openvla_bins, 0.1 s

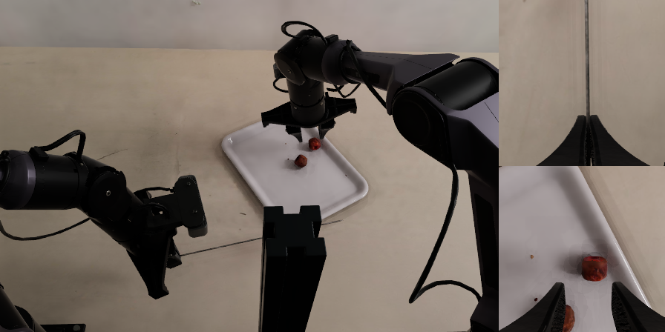R 115 -63 852, 16 44 88, 98 -14 -12, 33. L -116 140 681, 29 54 79, 27 75 -60, 1. Camera 687, 0 -62 -78

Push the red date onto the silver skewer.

128 128 128 128 128 128 82 128 128 128 128 128 128 0
